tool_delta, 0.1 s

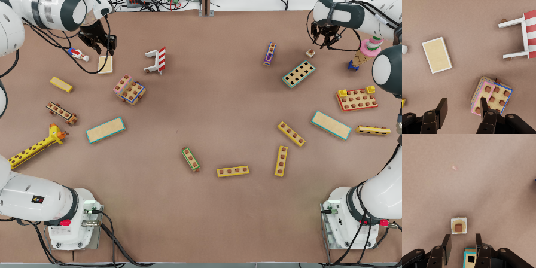R 526 952 796, 4 100 -1, 70 -3 -71, 37. L -395 836 668, 0 100 -1, 98 0 -18, 50. Camera 1038, -1 94 35, 100 1 0

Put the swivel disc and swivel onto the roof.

R501489514503498500499 L500500500500500500499
